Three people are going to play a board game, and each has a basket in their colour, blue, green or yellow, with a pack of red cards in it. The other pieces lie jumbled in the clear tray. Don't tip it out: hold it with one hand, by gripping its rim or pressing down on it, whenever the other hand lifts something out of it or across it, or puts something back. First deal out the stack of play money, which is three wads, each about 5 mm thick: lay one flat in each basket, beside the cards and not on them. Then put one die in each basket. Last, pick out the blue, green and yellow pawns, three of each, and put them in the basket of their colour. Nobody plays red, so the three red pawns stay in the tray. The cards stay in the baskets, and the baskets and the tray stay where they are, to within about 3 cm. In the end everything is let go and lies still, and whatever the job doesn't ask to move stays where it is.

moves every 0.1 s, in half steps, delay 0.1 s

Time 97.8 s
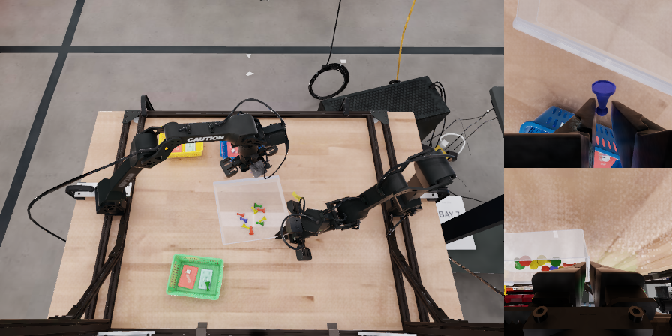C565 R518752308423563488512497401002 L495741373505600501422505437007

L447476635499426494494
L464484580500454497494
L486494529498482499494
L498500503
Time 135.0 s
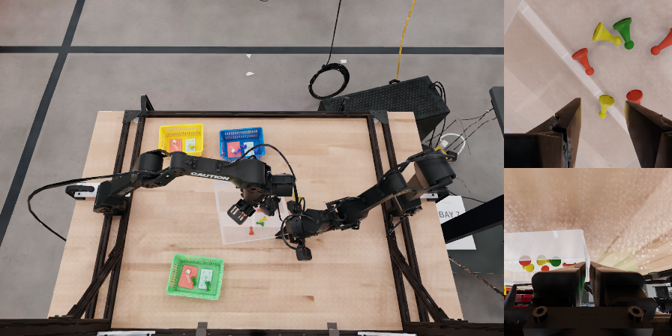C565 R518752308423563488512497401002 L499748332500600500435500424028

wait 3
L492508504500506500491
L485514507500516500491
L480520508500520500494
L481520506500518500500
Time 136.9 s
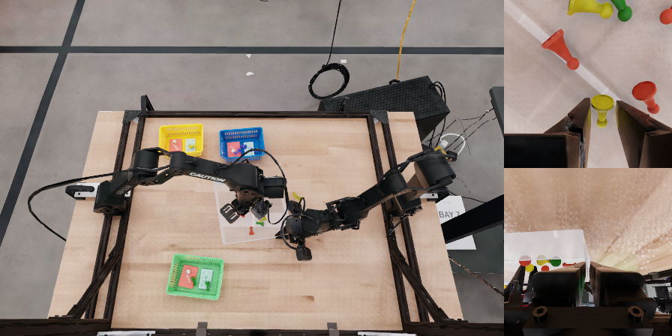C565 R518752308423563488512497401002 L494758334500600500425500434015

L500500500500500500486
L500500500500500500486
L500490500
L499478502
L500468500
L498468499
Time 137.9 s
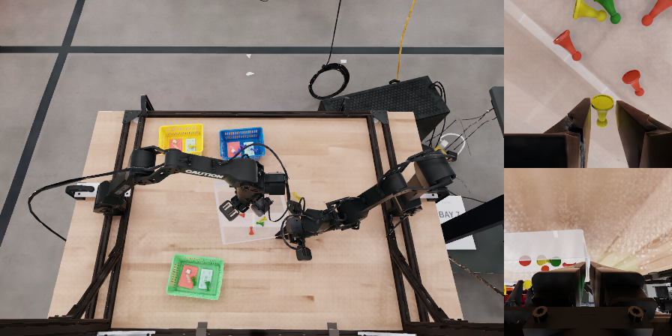C565 R518752308423563488512497401002 L494749334499600500425500434015

L500494500
hold
hold
L495496514500496500490
L483490547500484500490
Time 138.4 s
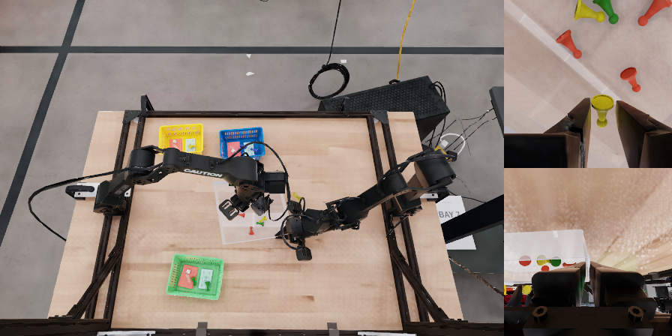C565 R518752308423563488512497401002 L494748334499600500425500434015

L464482590500470500490
L440476627500456500490
L416474647500446500490
L391472651500440500490
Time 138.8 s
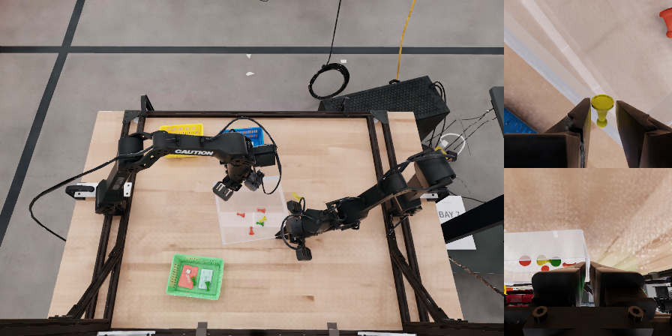C565 R518752308423563488512497401002 L483744357499600500447499415015

L370474643500436500490
L355478625500434500490
L351484600500436500490
L358490573500442500490
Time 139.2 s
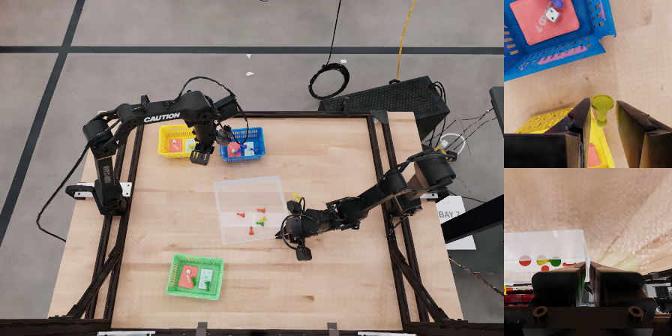C565 R518752308423563488512497401002 L455739382500600500489500401015

L378492550500450500490
L408498528500462500490
L445498515500478500490
L478500506500492500490
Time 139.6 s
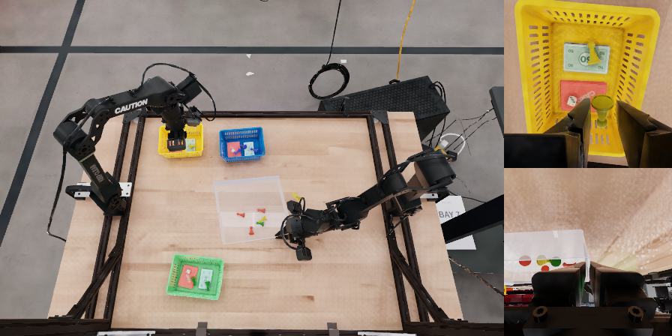C565 R518752308423563488512497401002 L436738389500600500517500401015

L496500502
hold
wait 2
L500510500
L500524500
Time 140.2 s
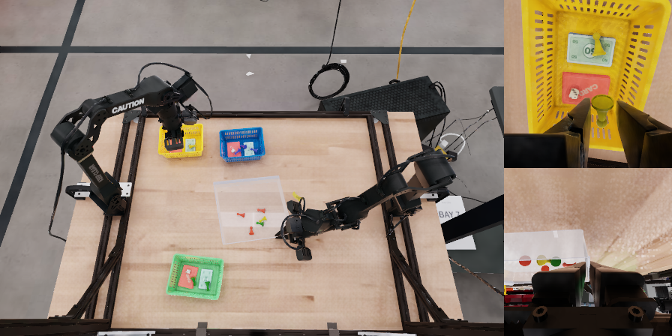C565 R518752308423563488512497401002 L435738389500600500517500401015

L500530500
L500530500
L500530500
L500530500
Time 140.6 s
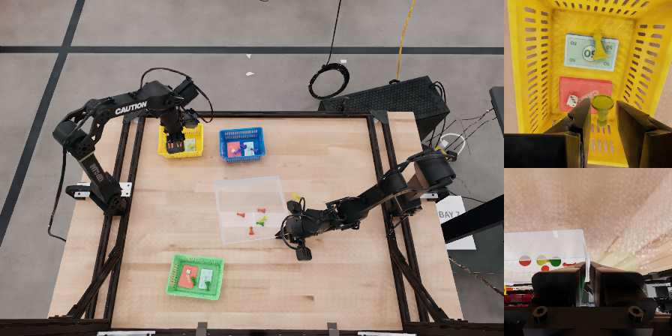C565 R518752308423563488512497401002 L435744389500600500517500401015

L500530500
L500530500
L500530500
L500530500
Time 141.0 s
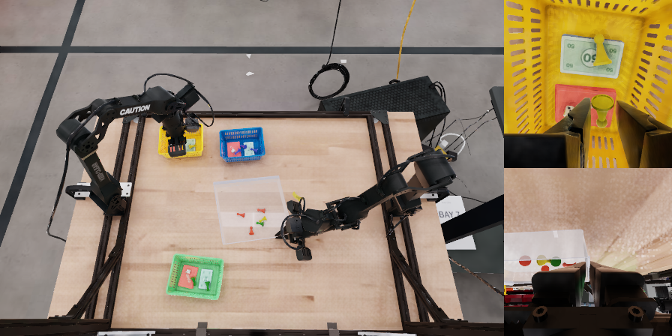C565 R518752308423563488512497401002 L435750389500600500517500401015

L500530500
L500522500
L500516500
L500508500500500500514
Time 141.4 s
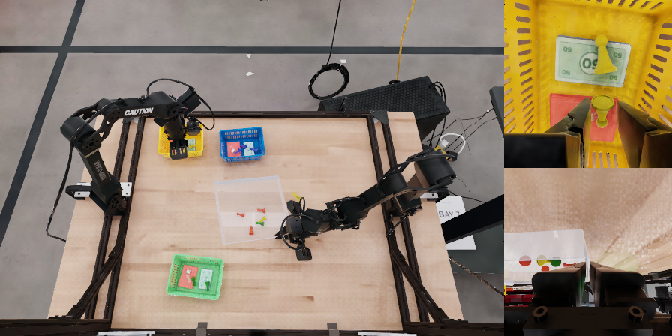C565 R518752308423563488512497401002 L435755389500600500517500401015

L498504499500500500507
L500500500500500500505
hold
hold
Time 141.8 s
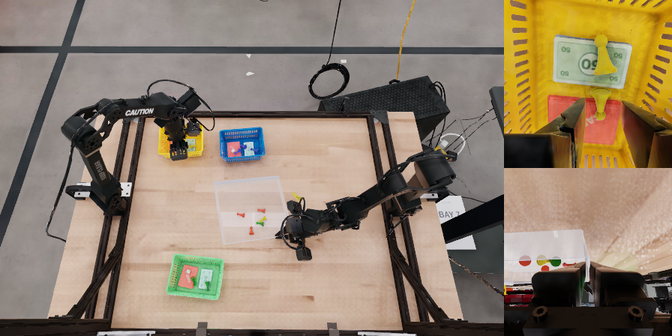C565 R518752308423563488512497401002 L435755389500600500517500401022

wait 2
L500488500
L500476500
L500470500
L498470499
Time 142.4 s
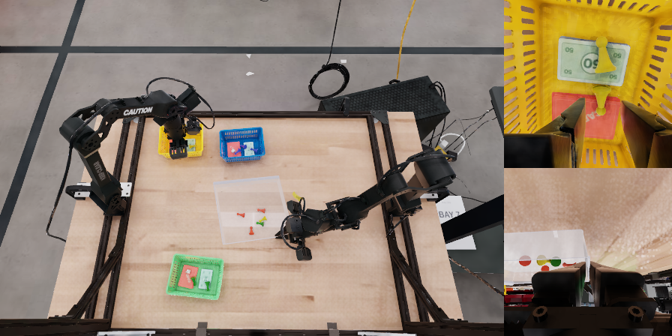C565 R518752308423563488512497401002 L435751389500600500517500401022

L500470500500500500508
L498470499500500500508
L501470498500500500505
L500472497
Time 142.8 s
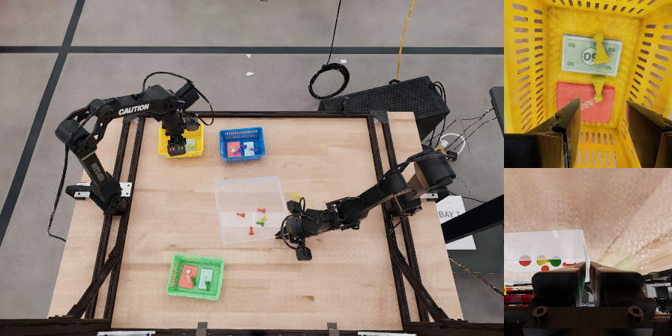C565 R518752308423563488512497401002 L435745389500600500517500401029

L500470500
L500470500
L500470500
L498476499
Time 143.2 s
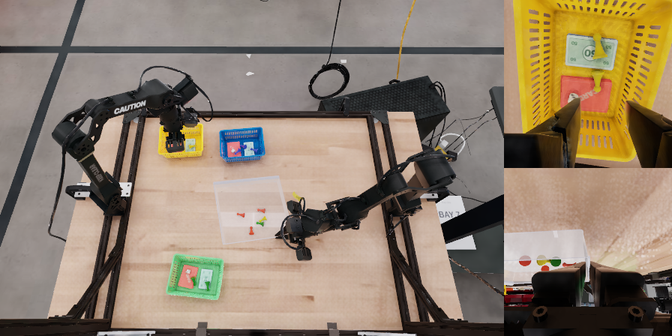C565 R518752308423563488512497401002 L435740389500600500517500401029

L498488499
L500496500
hold
hold
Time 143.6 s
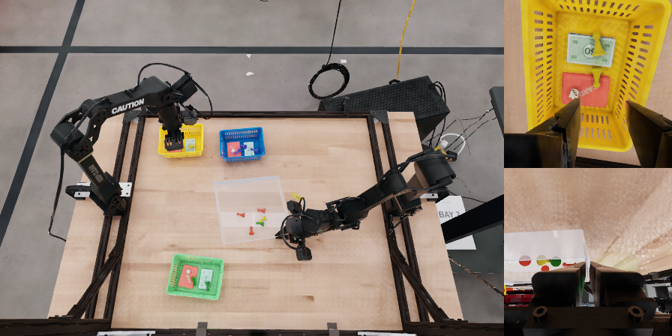C565 R518752308423563488512497401002 L435738389500600500517500401029

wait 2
L510502497500502500500
L533504492502510497500
L566506484506520495500
L600508471509530491500
L627510451509538487500
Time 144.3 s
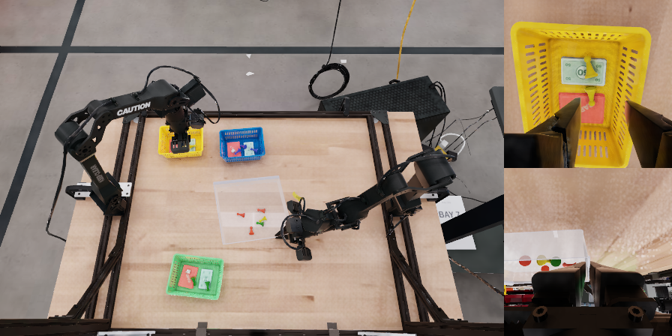C565 R518752308423563488512497401002 L447739386503600503505503400029

L644512427511544485500
L656514401510548483500
L653516374508550481500
L645514351505550479500
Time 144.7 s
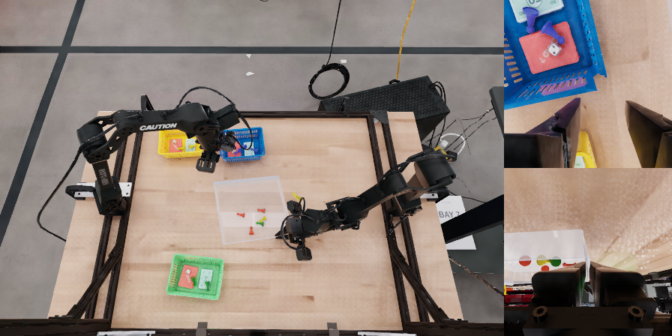C565 R518752308423563488512497401002 L477742368516598507473511404029

L628512333504550481500
L604514329501546481500
L579512333500542483500
L557510353501534486500
